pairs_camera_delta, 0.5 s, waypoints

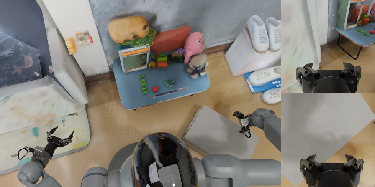R 614 195 1325, -1 24 97, -27 -93 23, 96. L -423 202 1160, 24 -52 82, 96 26 -11, 97. Camera 1545, -1 -34 -94

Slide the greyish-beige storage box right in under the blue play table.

R: position x=+80 y=+121 z=-40 rotation rx=-2.4 ry=+2.4 rz=+34.5 grip=+1
